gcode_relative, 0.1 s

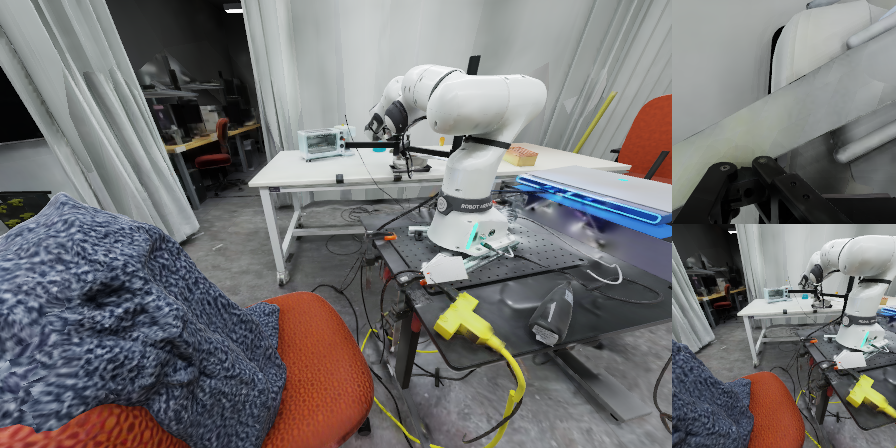R 232 788 79, 60 -3 -80, -16 -98 -9, 72. Camera -416 -478 390, 14 87 -48, 98 -19 -5

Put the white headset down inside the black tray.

G91 G1 X0.2 Y-0.1 Z0.4 A-0.1 B-0.2 C0.0 S31.8
